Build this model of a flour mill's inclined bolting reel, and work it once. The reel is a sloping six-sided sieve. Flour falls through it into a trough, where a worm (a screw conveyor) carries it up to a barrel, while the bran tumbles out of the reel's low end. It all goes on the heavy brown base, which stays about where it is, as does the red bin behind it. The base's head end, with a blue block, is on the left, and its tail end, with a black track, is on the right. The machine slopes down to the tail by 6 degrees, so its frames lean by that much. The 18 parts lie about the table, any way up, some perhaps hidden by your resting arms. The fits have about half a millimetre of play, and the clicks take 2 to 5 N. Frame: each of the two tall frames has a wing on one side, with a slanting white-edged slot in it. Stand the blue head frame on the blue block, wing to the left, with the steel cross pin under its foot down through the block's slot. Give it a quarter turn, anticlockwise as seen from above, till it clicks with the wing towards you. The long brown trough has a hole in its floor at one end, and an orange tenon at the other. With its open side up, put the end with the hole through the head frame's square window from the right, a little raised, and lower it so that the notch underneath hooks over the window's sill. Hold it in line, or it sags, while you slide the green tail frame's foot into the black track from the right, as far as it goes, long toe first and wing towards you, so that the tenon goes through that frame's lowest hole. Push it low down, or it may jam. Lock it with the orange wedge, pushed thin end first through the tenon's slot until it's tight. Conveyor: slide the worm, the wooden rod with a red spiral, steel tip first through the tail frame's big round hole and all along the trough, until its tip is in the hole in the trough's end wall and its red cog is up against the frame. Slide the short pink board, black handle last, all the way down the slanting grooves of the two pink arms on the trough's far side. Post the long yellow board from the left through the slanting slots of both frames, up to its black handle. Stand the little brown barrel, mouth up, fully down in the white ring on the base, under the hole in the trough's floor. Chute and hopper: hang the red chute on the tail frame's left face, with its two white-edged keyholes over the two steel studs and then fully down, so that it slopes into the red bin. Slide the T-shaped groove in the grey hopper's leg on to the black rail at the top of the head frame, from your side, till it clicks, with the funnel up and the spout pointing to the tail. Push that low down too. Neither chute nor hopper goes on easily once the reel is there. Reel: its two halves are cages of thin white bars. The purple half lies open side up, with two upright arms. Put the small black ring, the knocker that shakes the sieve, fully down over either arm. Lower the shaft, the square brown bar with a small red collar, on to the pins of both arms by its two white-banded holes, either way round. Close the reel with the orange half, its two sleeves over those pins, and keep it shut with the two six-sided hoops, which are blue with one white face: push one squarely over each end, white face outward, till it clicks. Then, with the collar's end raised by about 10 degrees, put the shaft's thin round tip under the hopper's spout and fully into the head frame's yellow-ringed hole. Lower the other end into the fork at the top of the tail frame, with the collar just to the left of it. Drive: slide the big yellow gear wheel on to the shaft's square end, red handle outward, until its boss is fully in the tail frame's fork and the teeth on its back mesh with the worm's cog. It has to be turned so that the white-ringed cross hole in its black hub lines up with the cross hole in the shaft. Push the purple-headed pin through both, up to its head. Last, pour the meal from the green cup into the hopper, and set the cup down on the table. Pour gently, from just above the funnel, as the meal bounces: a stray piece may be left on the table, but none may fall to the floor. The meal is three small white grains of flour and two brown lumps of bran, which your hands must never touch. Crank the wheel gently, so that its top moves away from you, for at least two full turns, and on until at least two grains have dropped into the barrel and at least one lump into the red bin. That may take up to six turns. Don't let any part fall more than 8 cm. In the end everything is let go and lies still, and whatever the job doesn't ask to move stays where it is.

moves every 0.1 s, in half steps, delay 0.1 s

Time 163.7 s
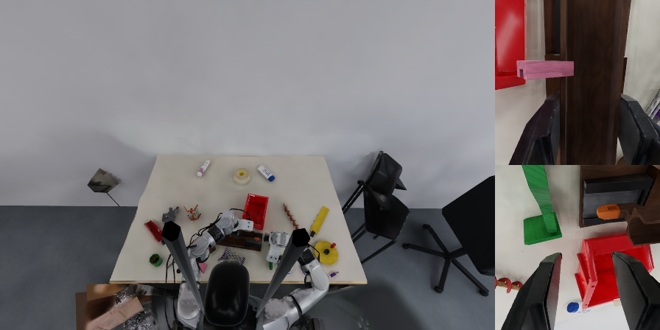C549 R526738342483592535403478511036e561697291 L491749350523597496487499401037e455698315

R518530503499496478500
R514526503499496482500
R512522503499496484500
R510524503499496482500
